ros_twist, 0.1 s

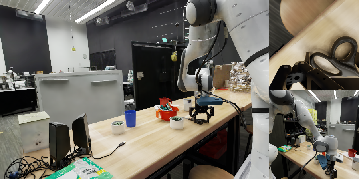R 347 -314 5, 0 0 -100, 70 71 0, 81. Camera -23 545 351, 76 -64 -13, -65 -76 -5

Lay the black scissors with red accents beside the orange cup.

twist: {linear: {x: 0.000, y: 0.000, z: 0.000}, angular: {x: 0.00, y: 0.00, z: 0.00}}
gripper: {position: 0.042}
